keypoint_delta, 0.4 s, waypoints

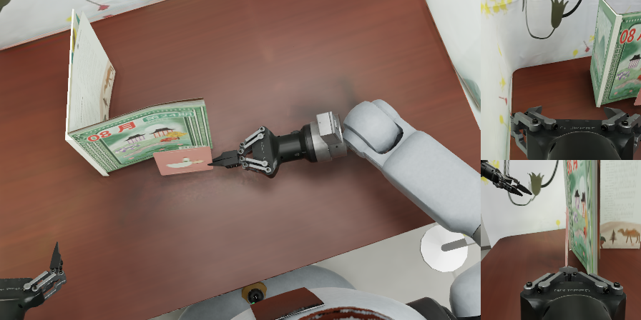R -52 1201 255, -96 23 -15, -13 10 99, 1. L -343 1073 98, -4 57 82, 100 2 4, 102. Camera 1256, 0 98 21, 100 0 0

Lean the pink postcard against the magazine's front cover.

R498505514500500503501501494
